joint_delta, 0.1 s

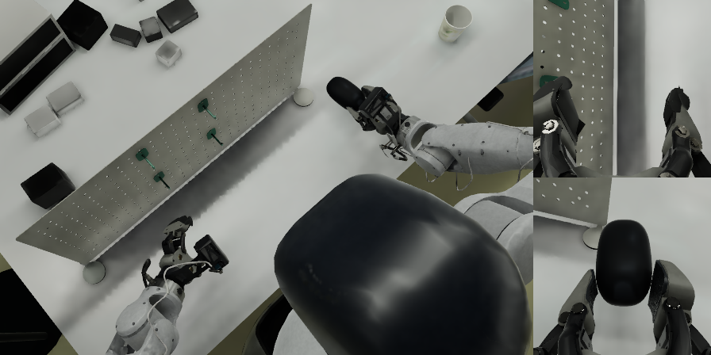R joints -122 -12 76 -101 -26 19 -29, 387 -446 107, 95 5 -32, 12 -97 20, 53. L joints 36 -30 -8 -113 83 -10 -5, 390 73 167, 43 -74 -51, -77 0 -64, 84. Camera 140 91 1248, 21 -20 -96, -68 -73 0

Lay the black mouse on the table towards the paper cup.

R490467538523523488519487 L500500500500500500500501
